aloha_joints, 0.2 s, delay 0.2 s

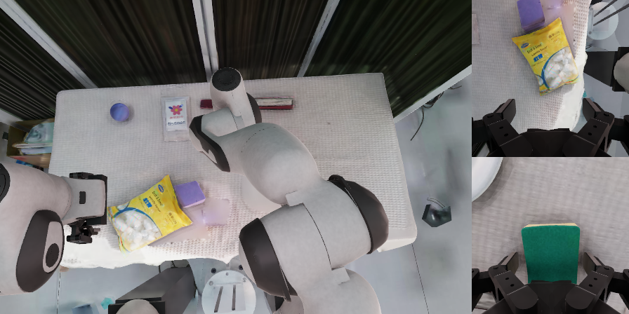R joints 17 38 0 -107 0 145 141, 604 -62 16, -1 0 -100, -20 98 0, 85. L joints 1 -40 0 -154 1 112 44, 326 254 299, -3 1 -100, -100 -3 3, 85. Camera 270 -65 1005, 22 -1 -98, -6 -100 0
[0.017, -0.690, -0.005, -2.684, 0.009, 1.961, 0.766, 1.00, 0.300, 0.665, 0.002, -1.868, -0.003, 2.523, 2.453, 1.00]

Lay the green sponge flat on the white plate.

[0.017, -0.690, -0.005, -2.684, 0.009, 1.961, 0.766, 1.00, 0.302, 0.672, 0.001, -1.866, -0.007, 2.532, 2.455, 1.00]
